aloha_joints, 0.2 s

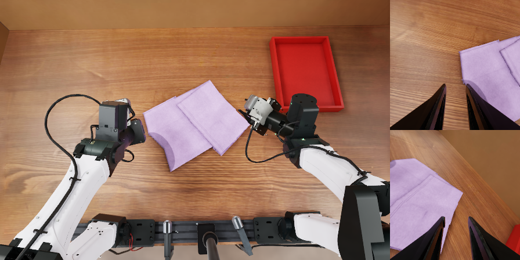R joints 1 85 30 21 -38 -46, 356 -133 122, 63 64 -44, 77 -52 36, 31. L joints -8 73 38 -24 -3 -19, 302 212 96, 52 -3 -85, 17 -98 13, 30. Camera 62 26 791, 31 -1 -95, -2 -100 0
[-0.145, 1.266, 0.670, -0.423, -0.058, -0.332, 0.32, 0.025, 1.475, 0.524, 0.374, -0.672, -0.809, 0.33]

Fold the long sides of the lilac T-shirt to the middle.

[-0.155, 1.496, 0.907, -0.581, -0.051, -0.368, 0.32, 0.075, 1.639, 0.778, 0.140, -0.716, -1.093, 0.32]
